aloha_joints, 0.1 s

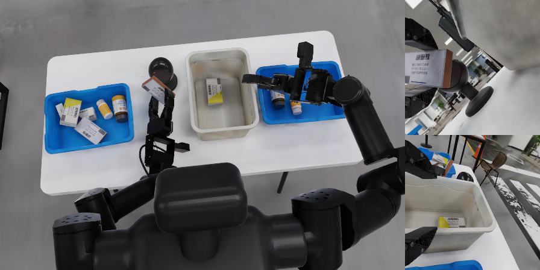R joints -30 -53 24 -87 -111 56 -10, 527 -211 235, 47 66 -59, 8 -70 -71, 84. L joints -25 17 -74 -60 -92 57 -4, 570 94 130, 99 -10 0, 8 72 -69, 61. Camera -43 -14 1296, 35 -2 -94, -10 -100 -2
[-0.439, 0.293, -1.294, -1.051, -1.604, 0.996, -0.074, 0.59, -0.520, -0.922, 0.415, -1.520, -1.931, 0.977, -0.182, 0.80]

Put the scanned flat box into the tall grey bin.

[-0.423, 0.498, -1.281, -1.395, -1.519, 0.890, -0.044, 0.19, -0.521, -0.837, 0.394, -1.476, -1.995, 0.997, -0.133, 0.80]
